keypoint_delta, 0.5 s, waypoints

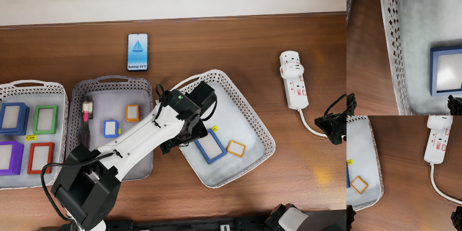R 391 644 241, -25 82 52, 95 11 28, 88. L 19 795 234, 3 100 3, 92 -4 38, 83. Camera 905, 0 93 36, 100 1 0

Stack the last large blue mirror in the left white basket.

R500500500500500500500500501 L590548504499496514511502492
